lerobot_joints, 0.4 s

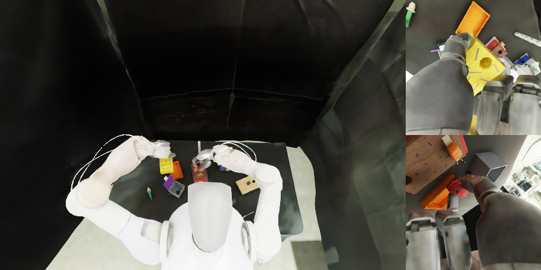R joints 89 -20 -24 66 -76 11 19, 460 51 109, -38 34 -86, -79 -61 11, 17, tips -42 -84 197, -41 -109 196, -22 -78 97, -3 -80 91, 16 -85 80. L joints 159 -46 -75 103 -121 -31 32, 461 231 308, 48 8 -87, 17 -99 0, 64, tips -52 62 198, -52 141 199, -25 78 97, -3 80 93, 15 86 83. Camera -113 10 1352, 56 0 -83, 0 -100 -1
{"right_j1.pos": 89.0, "right_j2.pos": -20.4, "right_j3.pos": -23.6, "right_j4.pos": 66.1, "right_j5.pos": -76.0, "right_j6.pos": 11.2, "right_j7.pos": 18.9, "right_grip.pos": 18, "right_thumb_x.pos": -42.5, "right_thumb_y.pos": -83.7, "right_thumb_z.pos": 196.6, "right_index_x.pos": -41.0, "right_index_y.pos": -109.1, "right_index_z.pos": 196.0, "right_middle_x.pos": -21.8, "right_middle_y.pos": -78.3, "right_middle_z.pos": 97.4, "right_ring_x.pos": -2.6, "right_ring_y.pos": -79.8, "right_ring_z.pos": 90.8, "right_little_x.pos": 15.7, "right_little_y.pos": -85.5, "right_little_z.pos": 80.3, "left_j1.pos": 159.0, "left_j2.pos": -45.6, "left_j3.pos": -75.2, "left_j4.pos": 102.5, "left_j5.pos": -120.8, "left_j6.pos": -31.0, "left_j7.pos": 32.2, "left_grip.pos": 66, "left_thumb_x.pos": -52.1, "left_thumb_y.pos": 61.6, "left_thumb_z.pos": 198.5, "left_index_x.pos": -52.2, "left_index_y.pos": 141.2, "left_index_z.pos": 198.8, "left_middle_x.pos": -24.7, "left_middle_y.pos": 78.4, "left_middle_z.pos": 97.3, "left_ring_x.pos": -2.9, "left_ring_y.pos": 80.1, "left_ring_z.pos": 93.4, "left_little_x.pos": 15.0, "left_little_y.pos": 85.5, "left_little_z.pos": 83.0}

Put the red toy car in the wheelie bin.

{"right_j1.pos": 93.3, "right_j2.pos": -22.0, "right_j3.pos": -20.9, "right_j4.pos": 78.6, "right_j5.pos": -72.0, "right_j6.pos": 13.2, "right_j7.pos": 8.3, "right_grip.pos": 0, "right_thumb_x.pos": -42.5, "right_thumb_y.pos": -83.6, "right_thumb_z.pos": 196.7, "right_index_x.pos": -41.0, "right_index_y.pos": -109.1, "right_index_z.pos": 196.0, "right_middle_x.pos": -21.8, "right_middle_y.pos": -78.3, "right_middle_z.pos": 97.4, "right_ring_x.pos": -2.6, "right_ring_y.pos": -79.8, "right_ring_z.pos": 90.8, "right_little_x.pos": 15.7, "right_little_y.pos": -85.5, "right_little_z.pos": 80.3, "left_j1.pos": 159.0, "left_j2.pos": -45.6, "left_j3.pos": -75.2, "left_j4.pos": 102.5, "left_j5.pos": -120.8, "left_j6.pos": -31.0, "left_j7.pos": 32.2, "left_grip.pos": 21, "left_thumb_x.pos": -52.1, "left_thumb_y.pos": 61.6, "left_thumb_z.pos": 198.5, "left_index_x.pos": -52.2, "left_index_y.pos": 141.1, "left_index_z.pos": 198.8, "left_middle_x.pos": -24.7, "left_middle_y.pos": 78.4, "left_middle_z.pos": 97.3, "left_ring_x.pos": -2.8, "left_ring_y.pos": 80.1, "left_ring_z.pos": 93.4, "left_little_x.pos": 15.0, "left_little_y.pos": 85.5, "left_little_z.pos": 82.9}
